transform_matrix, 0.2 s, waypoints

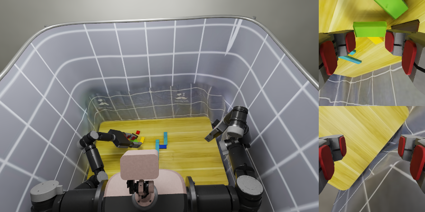R 421 -411 269, 30 -1 -95, 63 -75 21, 105. L 491 121 58, 32 -49 -81, 80 60 -4, 55. Camera -125 -63 1226, 64 0 -77, -3 -100 -2
right matrix: 0.714 0.632 0.301 0.421 0.665 -0.747 -0.011 -0.411 0.218 0.208 -0.953 0.269; gripper: 0.105
left matrix: -0.507 0.801 0.319 0.491 0.638 0.598 -0.485 0.121 -0.579 -0.043 -0.814 0.058; gripper: 0.055

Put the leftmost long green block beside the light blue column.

right matrix: 0.714 0.633 0.301 0.421 0.666 -0.746 -0.011 -0.411 0.218 0.208 -0.954 0.269; gripper: 0.106
left matrix: -0.486 0.816 0.313 0.500 0.645 0.577 -0.501 0.116 -0.589 -0.042 -0.807 0.054
